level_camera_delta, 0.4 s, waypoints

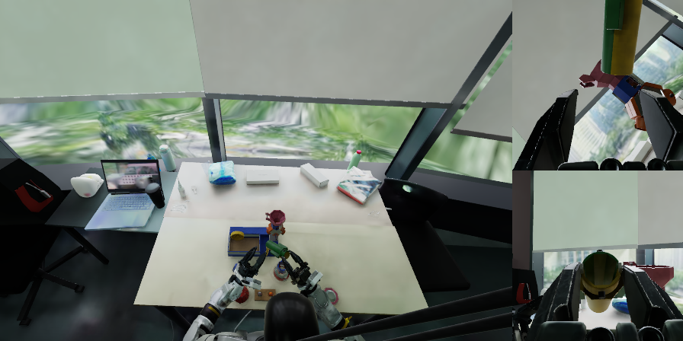R 107 756 335, -58 -50 64, 74 -1 67, 29. L 19 814 376, 59 -51 62, 67 74 -3, 45. Camera 1016, 0 71 70, 100 0 0

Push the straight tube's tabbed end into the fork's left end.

R498501498500499501471 L514500497509502502499
